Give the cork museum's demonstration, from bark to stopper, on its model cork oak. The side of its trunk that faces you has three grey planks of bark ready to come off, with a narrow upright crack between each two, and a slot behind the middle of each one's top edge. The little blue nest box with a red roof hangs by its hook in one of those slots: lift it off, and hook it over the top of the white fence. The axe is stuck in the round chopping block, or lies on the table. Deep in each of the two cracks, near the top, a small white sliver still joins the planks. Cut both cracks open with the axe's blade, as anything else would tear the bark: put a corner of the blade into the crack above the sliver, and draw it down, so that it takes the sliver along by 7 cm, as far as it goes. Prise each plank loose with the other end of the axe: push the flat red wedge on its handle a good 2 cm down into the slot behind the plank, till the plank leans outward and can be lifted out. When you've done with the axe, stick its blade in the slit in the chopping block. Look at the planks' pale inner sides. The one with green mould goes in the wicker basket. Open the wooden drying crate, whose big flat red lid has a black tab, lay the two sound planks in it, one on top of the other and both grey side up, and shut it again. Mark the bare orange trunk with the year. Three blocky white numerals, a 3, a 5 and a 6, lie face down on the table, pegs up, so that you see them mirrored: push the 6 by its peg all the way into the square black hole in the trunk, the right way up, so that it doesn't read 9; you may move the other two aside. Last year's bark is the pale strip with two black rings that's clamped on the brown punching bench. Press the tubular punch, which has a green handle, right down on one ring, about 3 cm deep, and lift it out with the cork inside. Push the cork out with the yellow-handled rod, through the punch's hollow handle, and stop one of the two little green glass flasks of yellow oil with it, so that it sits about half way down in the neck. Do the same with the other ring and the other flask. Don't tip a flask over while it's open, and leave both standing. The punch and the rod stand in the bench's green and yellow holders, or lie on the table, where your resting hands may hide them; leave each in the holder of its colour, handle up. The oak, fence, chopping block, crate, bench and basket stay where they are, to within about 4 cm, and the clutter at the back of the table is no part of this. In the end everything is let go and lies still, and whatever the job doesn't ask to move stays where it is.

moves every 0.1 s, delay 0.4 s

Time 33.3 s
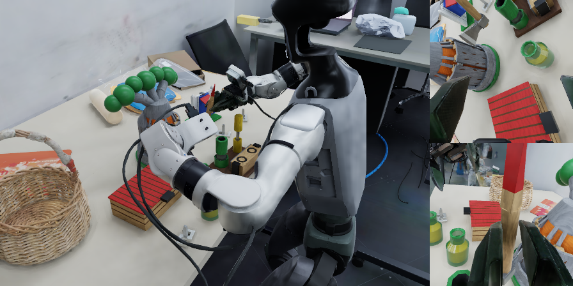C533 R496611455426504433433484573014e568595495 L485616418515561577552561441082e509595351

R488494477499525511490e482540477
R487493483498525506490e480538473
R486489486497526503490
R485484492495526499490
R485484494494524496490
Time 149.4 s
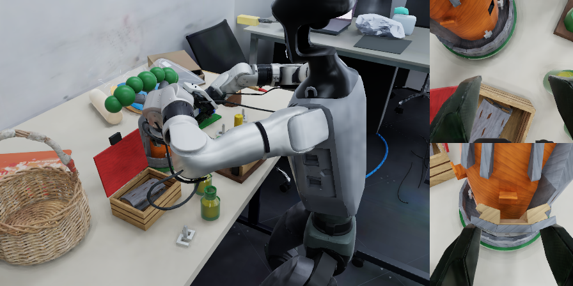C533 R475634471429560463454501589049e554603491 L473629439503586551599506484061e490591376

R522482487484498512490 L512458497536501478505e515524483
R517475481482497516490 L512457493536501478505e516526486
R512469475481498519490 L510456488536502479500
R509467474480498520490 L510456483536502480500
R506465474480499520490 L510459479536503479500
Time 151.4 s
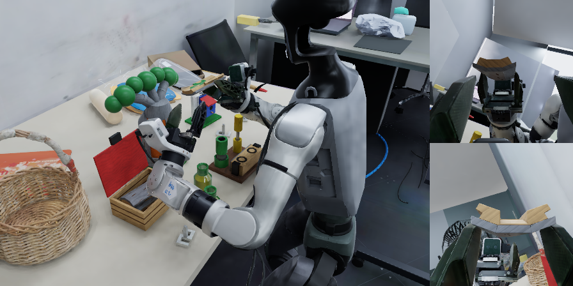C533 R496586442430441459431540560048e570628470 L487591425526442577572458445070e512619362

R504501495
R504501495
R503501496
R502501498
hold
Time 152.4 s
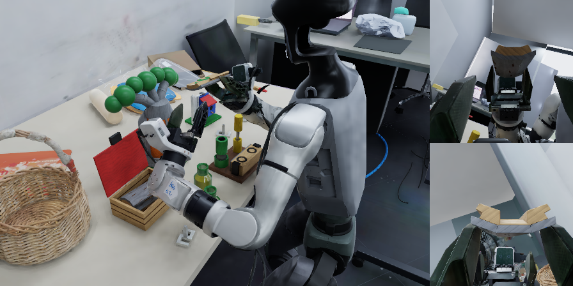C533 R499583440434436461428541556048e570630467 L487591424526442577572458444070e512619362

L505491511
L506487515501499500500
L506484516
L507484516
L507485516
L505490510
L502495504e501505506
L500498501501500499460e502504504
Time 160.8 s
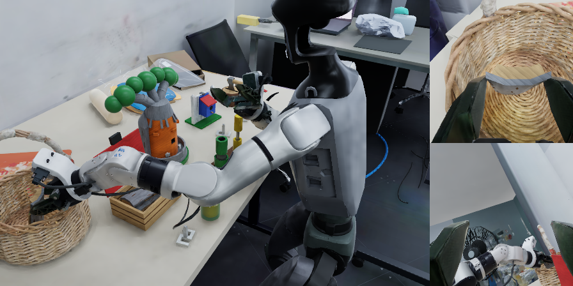C533 R505590443434436461428540556073e579629467 L410629385414551500501501600050e494603373

hold
hold
hold
hold
hold
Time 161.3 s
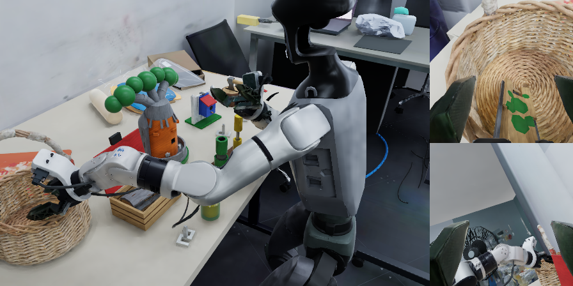C533 R505590443434436461428540556073e579629467 L410629385414552500501502600070e494603373

hold
L502488500
L504476500
L506462501
L507454501
L508458501499504502500
L508464501495507503500
L507479502485514507500
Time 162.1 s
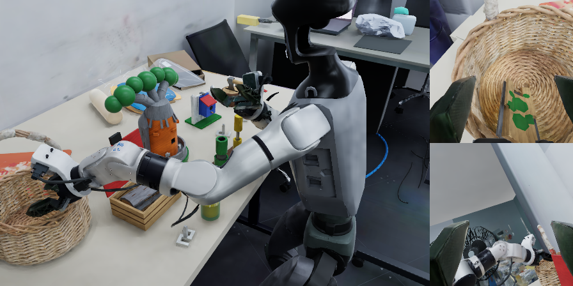C533 R505590443434436461428540556073e579629467 L411625385415552499501504600070e494601372

L506491505477520510500
L506500506472524513500
L507498509471526514500
L509495512471527514496
L510494513471527513500
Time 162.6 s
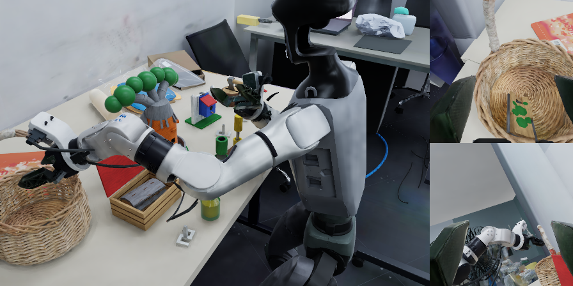C533 R505590443434436461428540556073e579629467 L413609385412547503511514598070e494595367

L512494513471526512494
L513494513470526512500
L515494513470526511500
L515495513470526511500
L517495513470526511495
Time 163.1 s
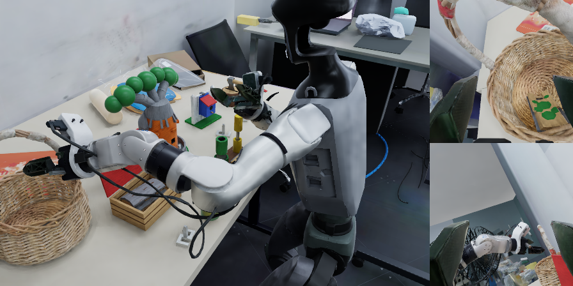C533 R505590443434436461428540556073e579629467 L416608389409537520539558572066e499592359

L517496513469525510495
L518497514469525510494
L518497515470525511500
L518497515470525511500
L518498516469525511500
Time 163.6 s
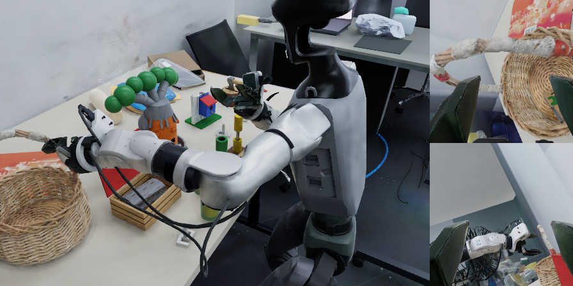C533 R505590443434436461428540556073e579629467 L423606396416537540547586520060e502587356

L518499516469525512500
L518501515469525512500
L518503515469524511500
L518502515469524511500
L517503513469523511500
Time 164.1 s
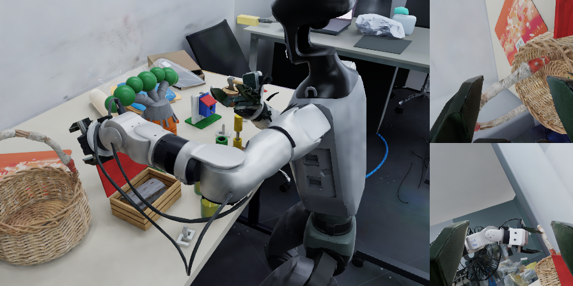C533 R505590443434436461428540556073e579629467 L431604406428547552530588462056e503584356

L517504512469523511500
L515505511469522512500
L515505511469522512500
L514505510469521512500
L514504510470521512500
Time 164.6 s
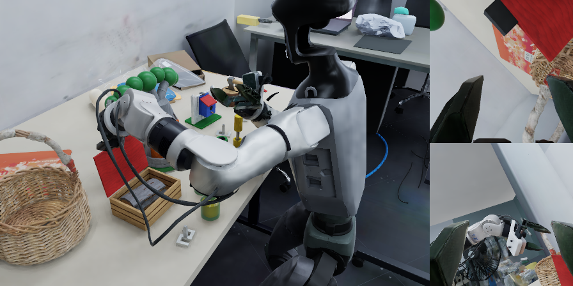C533 R505590443434436461428540556073e579629467 L441605415440560553492561421056e499584360

L510504506475517510500
L508504504480514508500
L504504501489507504500
L501502500496503501500
hold
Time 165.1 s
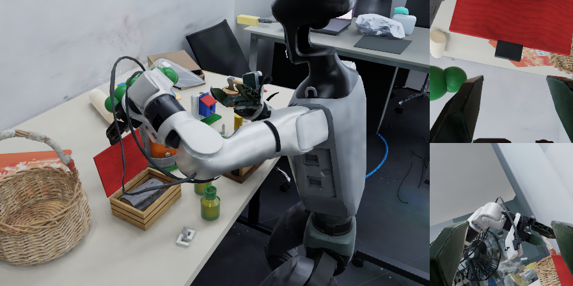C533 R505590443434436461428540556073e579629467 L448606422444571542455517412056e494582367

hold
hold
hold
hold
hold
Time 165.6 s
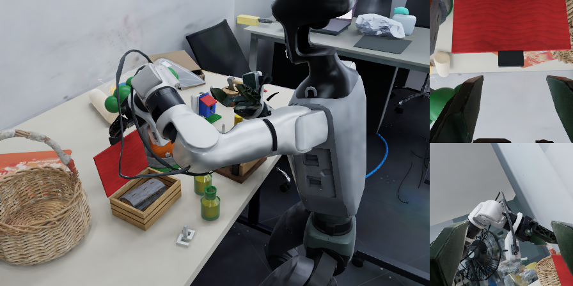C533 R505590443434436461428540556073e579629467 L449607422444574537446501416056e493582370

hold
hold
hold
hold
L496506503
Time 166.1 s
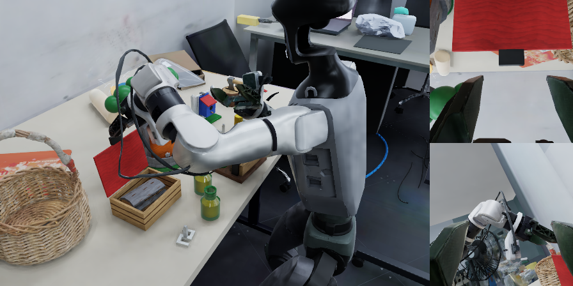C533 R505590443434436461428540556073e579629467 L449607423444574537446502416056e492582370

L491511506
L487514507
L484514507
L484515506
L484515506500498501500
L489510502
L494504499
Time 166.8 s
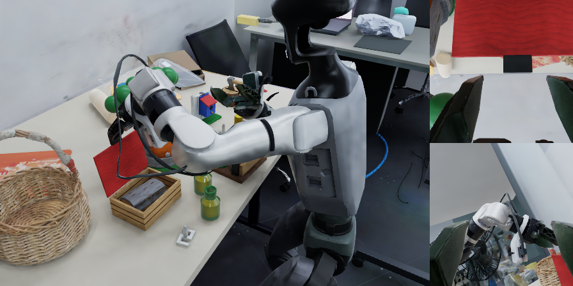C533 R505590443434436461428540556073e579629467 L447611425445574539445504416056e491583373

L497501498499499501495
L499500499499499501495
L499500498499499501490
L500500500500500501490
L500500500500500501490
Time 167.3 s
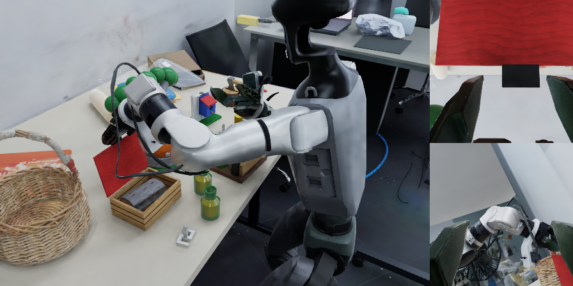C533 R505590443434436461428540556073e579629467 L443615428445574539447504416055e490586376

L500500499499500500490
L499499499499500500490
L500499499500500500490
L500499500501500500490
L500499501501500500490
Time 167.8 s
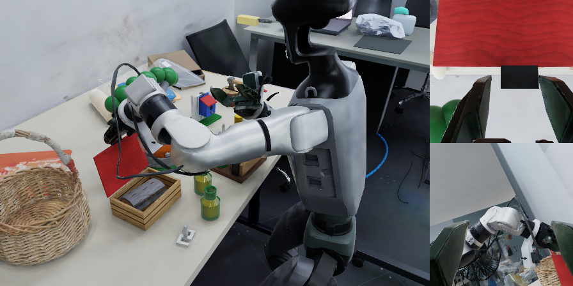C533 R505590443434436461428540556073e579629467 L443616427444574538447504415039e490586376

L499499500500500500495
L499499500500500500495
L500500501500500500495
L500499501500500500505
hold
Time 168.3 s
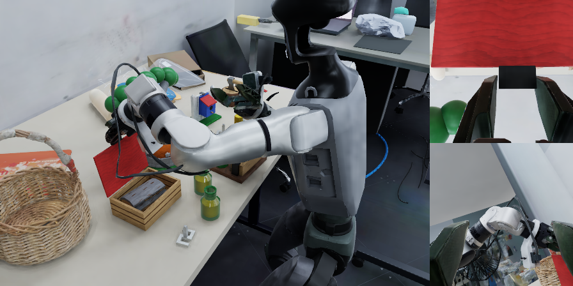C533 R505590443434436461428540556073e579629467 L442616427444574537447503415030e490586376

hold
L509498495499500499500
L518496490498501497500
L528497484497501495500
L532500482497501493500
L534505482496501493500
